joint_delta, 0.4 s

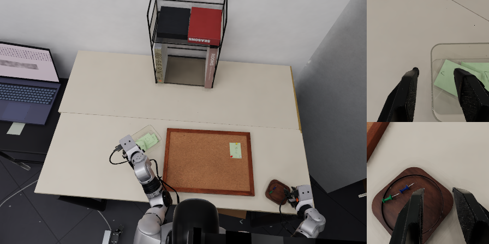R joints 9 -53 -33 23 24 18 60, 231 -400 51, 78 21 -59, 25 -97 -2, 31. L joints -49 -3 36 -15 11 84 22, 356 289 86, 59 51 -63, 66 -75 0, 37. Camera -21 45 1098, 46 1 -89, 6 -100 2

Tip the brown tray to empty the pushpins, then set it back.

R478494509547488470514499 L501511504526495479494499
